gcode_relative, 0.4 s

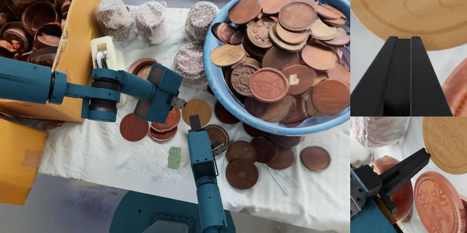R 383 -94 96, 81 24 -54, -52 -16 -84, 72. L 476 -34 18, 12 -41 -90, -92 30 -26, 0. Camera 260 -132 768, 22 14 -96, 12 -99 -12

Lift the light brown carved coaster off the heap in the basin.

T2 G91 G1 X-0.6 Y4.5 Z-2.2 A-3.4 B1.8 C-0.3 S0.0
